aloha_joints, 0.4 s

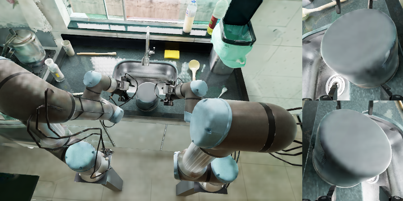R joints 89 -88 145 -171 -61 91, 416 -38 90, 37 49 -79, 91 -3 40, 70. L joints 64 -86 147 -185 -108 -113, 419 147 88, 33 -51 -79, -91 4 -41, 69. Camera -167 6 968, 52 2 -85, 7 -100 2
[1.110, -1.502, 2.569, -3.228, -1.881, -1.974, 0.79, 1.561, -1.543, 2.534, -2.988, -1.059, 1.594, 0.80]

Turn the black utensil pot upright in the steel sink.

[1.069, -1.387, 2.592, -3.378, -1.858, -2.011, 0.79, 1.609, -1.416, 2.541, -3.146, -1.081, 1.645, 0.80]
